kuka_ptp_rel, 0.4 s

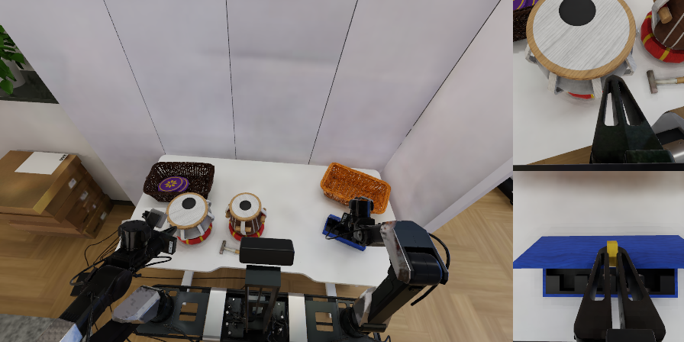R joints 2 100 -31 -18 -16 19, 335 -369 114, 62 -26 -74, -39 -92 0, 8. L joints -8 50 -29 15 -6 3, 190 284 239, 79 -23 -57, -27 -96 0, 0. Camera -130 13 928, 65 2 -76, 6 -100 2

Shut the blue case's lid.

R: PTP_REL {A1 3.92, A2 0.87, A3 14.39, A4 -20.70, A5 -5.07, A6 1.29}
R: GRIP(3.9)
